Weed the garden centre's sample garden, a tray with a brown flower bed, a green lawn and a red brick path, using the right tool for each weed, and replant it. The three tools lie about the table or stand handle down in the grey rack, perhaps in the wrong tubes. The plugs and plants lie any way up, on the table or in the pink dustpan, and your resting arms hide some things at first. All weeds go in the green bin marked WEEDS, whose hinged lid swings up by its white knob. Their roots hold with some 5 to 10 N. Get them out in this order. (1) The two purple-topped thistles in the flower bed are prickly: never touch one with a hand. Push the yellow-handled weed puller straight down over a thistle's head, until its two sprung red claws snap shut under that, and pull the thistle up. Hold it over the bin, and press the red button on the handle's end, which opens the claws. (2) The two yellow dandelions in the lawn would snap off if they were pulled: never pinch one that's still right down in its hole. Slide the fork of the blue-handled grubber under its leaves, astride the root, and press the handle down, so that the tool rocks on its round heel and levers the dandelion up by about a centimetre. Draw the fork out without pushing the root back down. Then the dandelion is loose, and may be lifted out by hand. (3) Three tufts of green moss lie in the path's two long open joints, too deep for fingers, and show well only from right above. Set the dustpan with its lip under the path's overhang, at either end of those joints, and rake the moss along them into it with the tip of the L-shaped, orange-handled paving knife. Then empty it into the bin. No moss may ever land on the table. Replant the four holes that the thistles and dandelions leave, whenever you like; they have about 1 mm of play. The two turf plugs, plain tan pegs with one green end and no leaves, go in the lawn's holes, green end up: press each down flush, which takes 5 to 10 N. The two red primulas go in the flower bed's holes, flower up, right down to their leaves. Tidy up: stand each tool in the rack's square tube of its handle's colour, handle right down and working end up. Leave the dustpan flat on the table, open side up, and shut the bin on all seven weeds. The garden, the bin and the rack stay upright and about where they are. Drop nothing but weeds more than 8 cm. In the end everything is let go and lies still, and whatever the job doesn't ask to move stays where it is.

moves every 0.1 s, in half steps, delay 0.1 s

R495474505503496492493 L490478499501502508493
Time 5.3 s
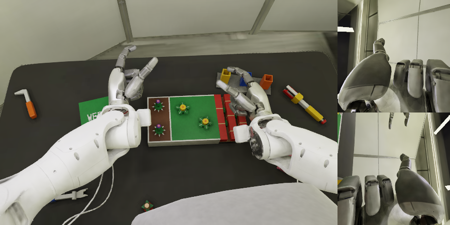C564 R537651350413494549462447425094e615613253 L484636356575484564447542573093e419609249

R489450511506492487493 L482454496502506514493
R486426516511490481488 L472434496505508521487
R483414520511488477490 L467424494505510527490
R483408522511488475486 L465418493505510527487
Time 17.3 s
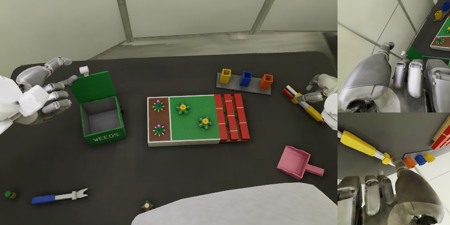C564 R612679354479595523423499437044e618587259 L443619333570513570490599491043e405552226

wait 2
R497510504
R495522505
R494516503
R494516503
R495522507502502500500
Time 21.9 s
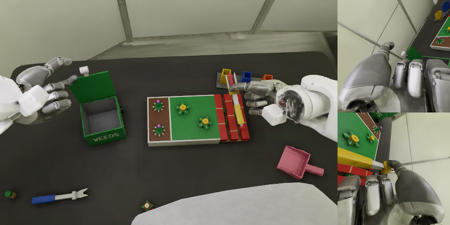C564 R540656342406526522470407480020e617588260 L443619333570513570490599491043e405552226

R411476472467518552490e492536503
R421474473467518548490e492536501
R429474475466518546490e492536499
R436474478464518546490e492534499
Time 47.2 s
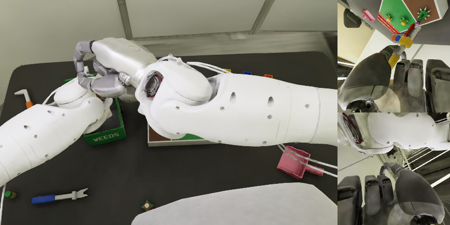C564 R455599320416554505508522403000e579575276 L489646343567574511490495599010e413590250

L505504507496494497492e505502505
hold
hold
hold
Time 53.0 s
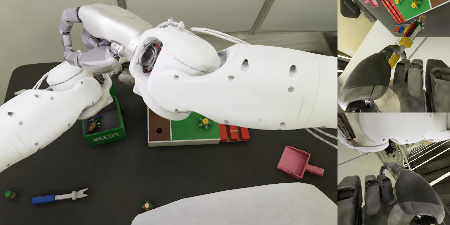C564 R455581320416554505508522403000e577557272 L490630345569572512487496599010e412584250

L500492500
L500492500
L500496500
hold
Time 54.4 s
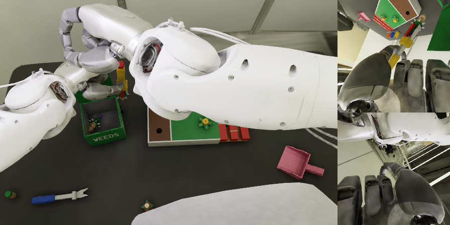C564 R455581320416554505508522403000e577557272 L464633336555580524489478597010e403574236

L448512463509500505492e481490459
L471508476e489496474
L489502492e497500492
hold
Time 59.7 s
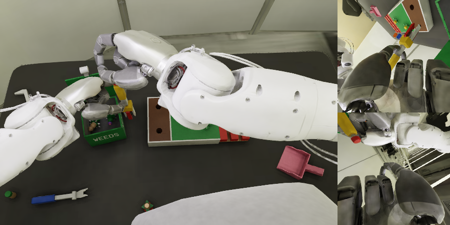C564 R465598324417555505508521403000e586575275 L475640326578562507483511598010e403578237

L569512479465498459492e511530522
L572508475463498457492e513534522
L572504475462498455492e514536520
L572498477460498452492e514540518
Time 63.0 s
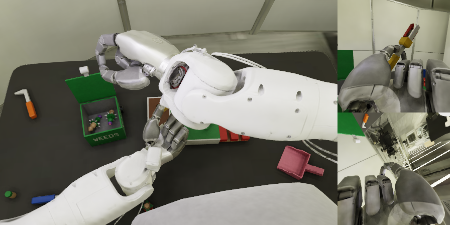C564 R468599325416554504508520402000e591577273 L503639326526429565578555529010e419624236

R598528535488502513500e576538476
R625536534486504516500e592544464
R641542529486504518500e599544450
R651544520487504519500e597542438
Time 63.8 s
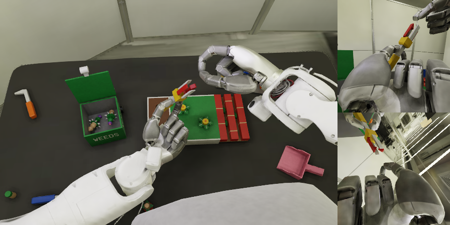C564 R522615331405532501501504400000e623591253 L503639326526429565578555529010e419624236

R553512493499504506500e525504467
R518504498e509502489
hold
hold
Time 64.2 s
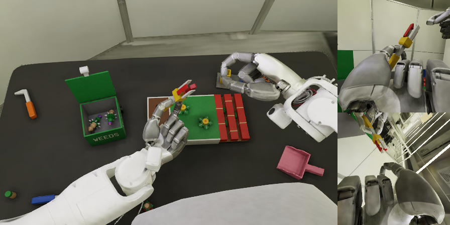C564 R528616330405530502499504400000e627593249 L503639326526429565578555529010e419624236

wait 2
R476532499495500505500e486520514
R430594493488502517500e455560538
R421606484487504519500e447568537
R458552484493500509500e472536516
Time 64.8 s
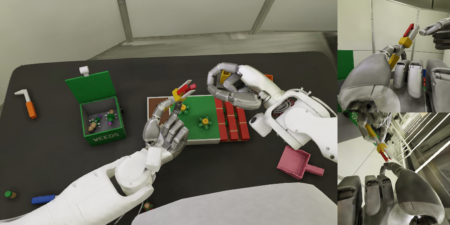C564 R518631328402521502497497400000e623599252 L503639326526429565578555529010e419624236

R490508497
hold
hold
hold
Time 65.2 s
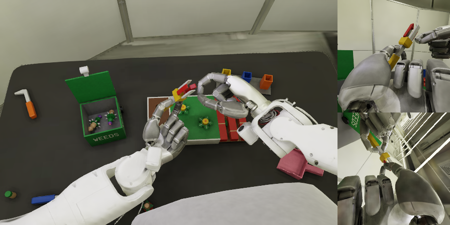C564 R516632328402520502497497400000e620602254 L503639326526429565578555529010e419624236

R494502501502500500518
R486504502502502498518
R484504502502502498530
R486502502500500500521
R490502503500500500510
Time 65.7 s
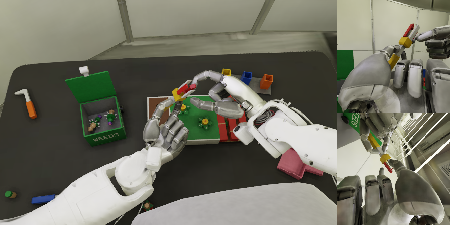C564 R513633328402521503497498400033e618603255 L503639326526429565578555529010e419624236

R490502501500500500508
R490502501500500500507
R490504501
R492504501
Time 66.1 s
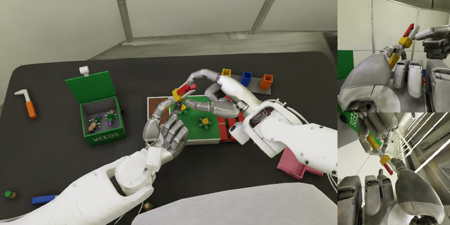C564 R511633328402520503497497400040e617603256 L503639326526429565578555529010e419624236

R492502501
R492502501
R496502501
R496502499
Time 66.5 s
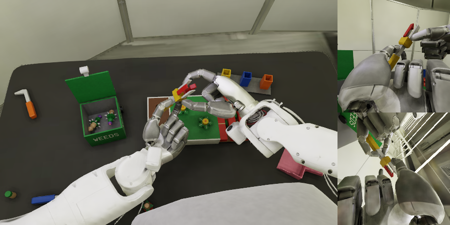C564 R510633329402520503497497400040e616604257 L503639326526429565578555529010e419624236

R494502499
R492502501
R492502501
R492504499
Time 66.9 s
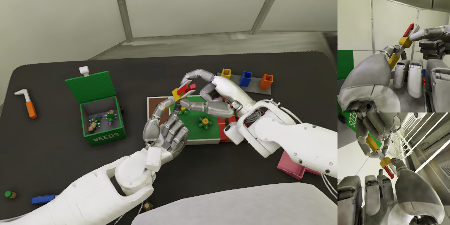C564 R508633329402520503497497400040e615604258 L503639326526429565578555529010e419624236

R494504499
R494502501
R492502501
R492502501
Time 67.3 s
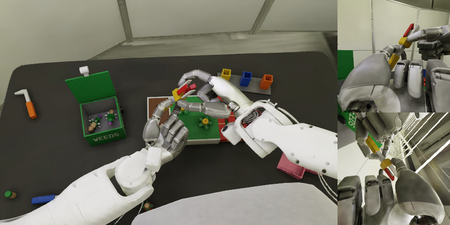C564 R506634329402520503497497400040e614605258 L503639326526429565578555529010e419624236

R498502500502500498460
R500500500502500498460
R502500502500502500472
R502500502500502500472
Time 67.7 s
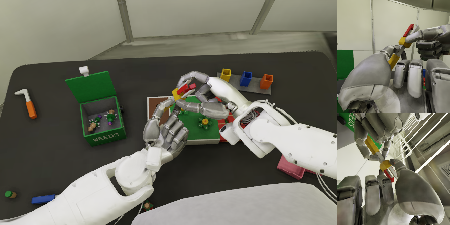C564 R506634328402521503497498400031e613605259 L503640326526429566578555529010e419624236

R502500502500500500472
hold
hold
hold
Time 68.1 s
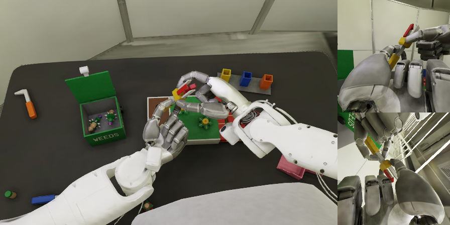C564 R506634328402521502497498400031e613605259 L503640326526429565578555529010e419624236

hold
L500500500500500500523
L500500500500500500523
L500500500500500500516
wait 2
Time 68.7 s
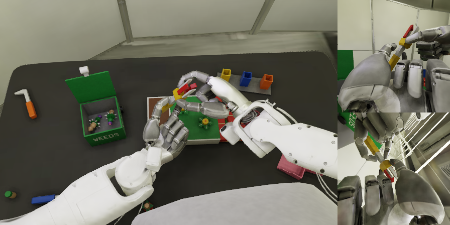C564 R506634329402521503497498400031e613605259 L503639326526429565578555529028e419624236

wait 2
L497508496
L495512489
L496514487
L495512489
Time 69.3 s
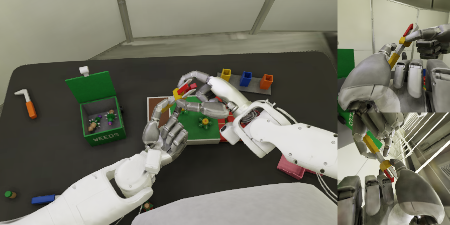C564 R506634329402521503497498400031e613605259 L502641324526429565579555528028e418625235

L495512491
L495510491
L495508491
L495508493
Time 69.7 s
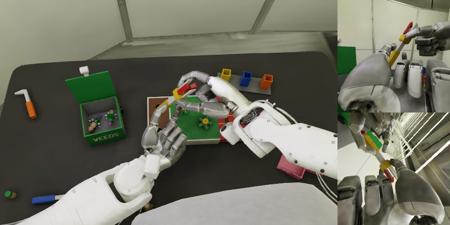C564 R506634329402521503497498400031e613605259 L501643322526429565578555528028e418625234

L497506496
L497504496
L497506496
L497506496
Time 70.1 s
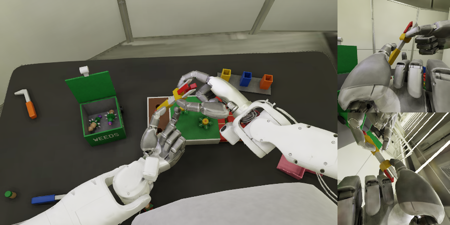C564 R506634329402521503497498400031e613605259 L501644321526429565579555528028e418625234

L497506496
L497506496
L497506496
L497506494
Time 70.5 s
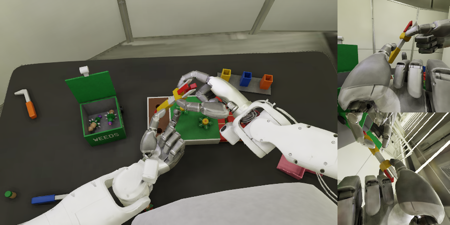C564 R506634329402521503497498400031e613605259 L500646320526429565579555528028e417626233

L497508494
L497508496
L497506496
L497506494
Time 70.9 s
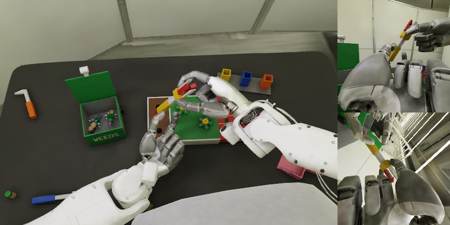C564 R506634329402521503497498400031e613605259 L500647319526429565579555528028e417626232

L498504498
hold
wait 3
R511478511
R521454525
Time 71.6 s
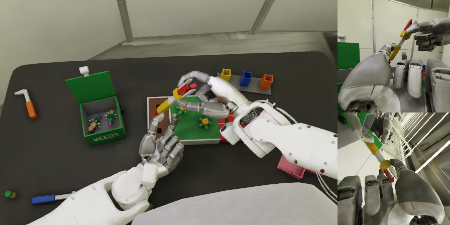C564 R507633329402521502497498400031e614604259 L500648319526429565578555529028e417626232

R523450527
R519460523
R511480511
R504496503
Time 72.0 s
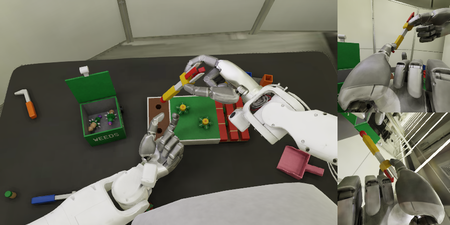C564 R511624334402521503497499400031e616600258 L500648319526429565578555529028e417626232

hold
hold
R504510513499504496490e497498504
R522534547494512483490e491494511
R547558589492520469490e482490518
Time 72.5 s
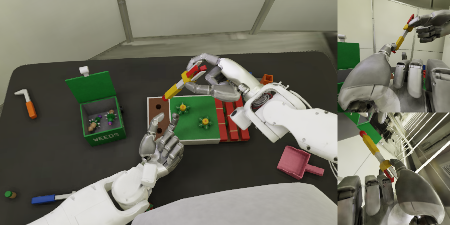C564 R513628339404526507492496400031e615599260 L500648319526429565578555529028e417626232

R573572617491528459490e475486525
R596572628492536453490e470482526
R613558624492538453490e470480526
R617538608494536457490e471480522
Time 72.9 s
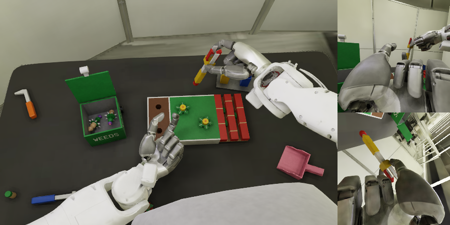C564 R535643365423558526466497406031e610596264 L500648319526429565578555529028e417626232

R600518582494530467490e478482517
R562506548496518481490e485488510
R522500517501506492490e494496503
hold
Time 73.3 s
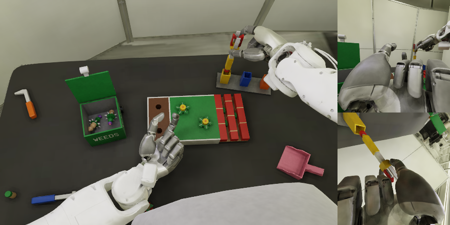C564 R549645376438570535452501412031e606594267 L500648319526429565578555529028e417626232

hold
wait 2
R500504498
R500506498
R500508498500500502490
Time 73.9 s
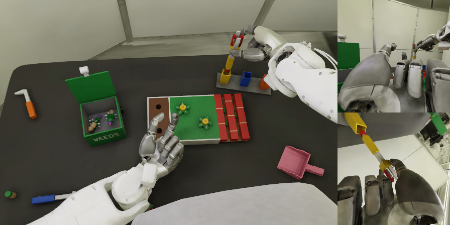C564 R549646376438570535452502412031e606594267 L500648319526429565578555529028e417626232

R501506496
R501506496
R500506500
R500508500
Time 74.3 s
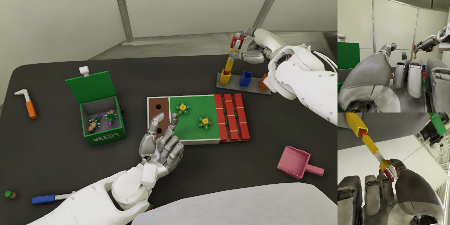C564 R550647375438570535452501412031e606595267 L500648319526429565578555529028e417626232

R498508500
R498508500
R500506500
R500506500
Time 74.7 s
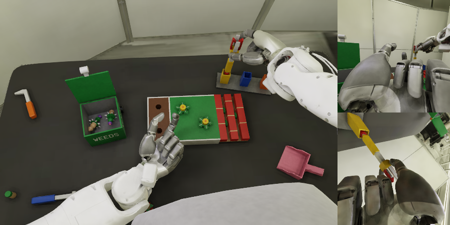C564 R550649375437570535452501412031e606595267 L500648319526429565578555529028e417626232

R498508500
R498508500
R500508500
R500506500
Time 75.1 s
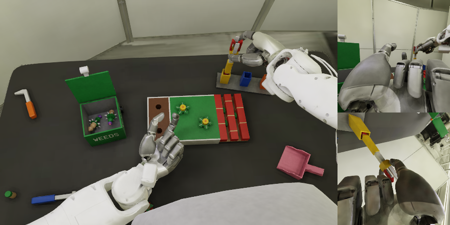C564 R550650376437570535452501412031e605596267 L500648319526429565578555529028e417626232

R498506500
R498508500
R500508498
R500508498
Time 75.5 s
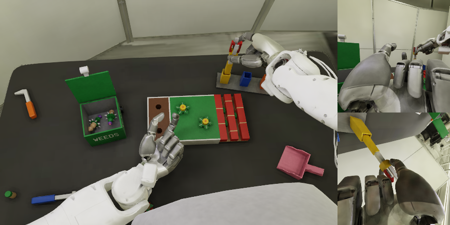C564 R550652375437570535452501412031e605597267 L500648319526429565578555529028e417626232

R500506500
R500504500
hold
hold
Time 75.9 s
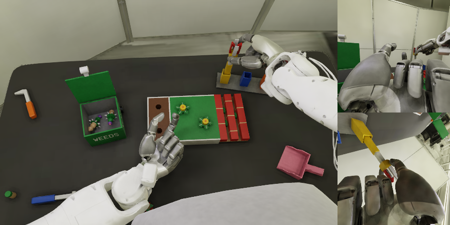C564 R550653375437570535452501412031e604598267 L500648319526429565578555529028e417626232

hold
R498512500
R498524500
R498524500498500500490
R498520500
R498520500
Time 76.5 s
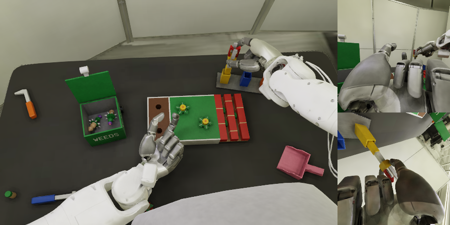C564 R550657375438570535452501412031e603599267 L500648319526429565578555529028e417626232

R498512500500500500516
R498502500500500502516
R500500500500500502513
hold
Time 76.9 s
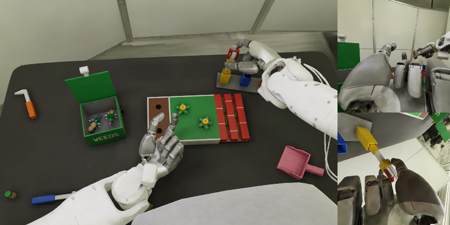C564 R549659375437570535452501412041e602600267 L500648319526429565578555529028e417626232

hold
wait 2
R513486492
R526472485
R534464486
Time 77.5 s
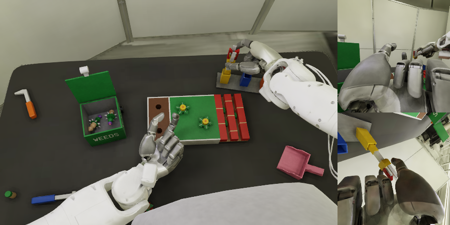C564 R552655373437569535452500412041e607598265 L500648319526429565578555529028e417626232

R532466484
R526456489
R519446492
R508434497
